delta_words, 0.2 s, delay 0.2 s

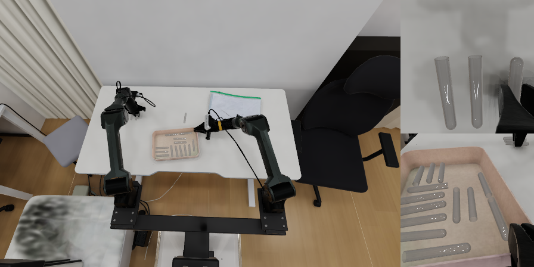R -35 1052 580, -94 35 2, 3 1 100, 4. L -402 1090 710, 3 100 5, 100 -2 -9, 12. Camera 1106, -1 88 47, 100 1 0

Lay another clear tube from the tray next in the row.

R right 2 down 8 near 2 tipright 2 close 1 L left 6 down 1 away 2 tipaway 1 ccw 1 tipleft 1 close 12
